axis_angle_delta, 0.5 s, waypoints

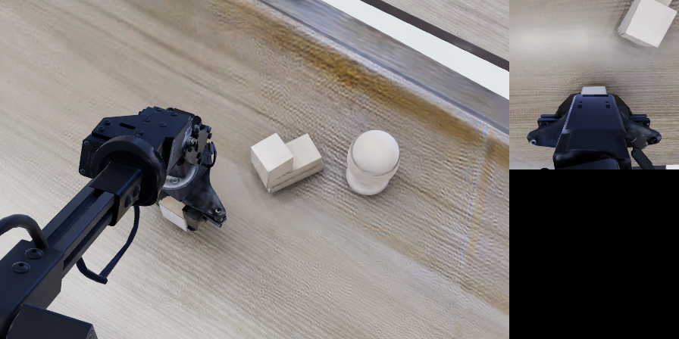R 266 68 39, 0 0 -100, -7 -100 0, 31. Camera 82 -123 750, 33 20 -93, 52 -86 0

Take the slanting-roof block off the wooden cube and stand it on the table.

position: -0.1 0.2 -1.8; rotation: 0.74 0.66 -0.15 0.2; gripper: 1.5
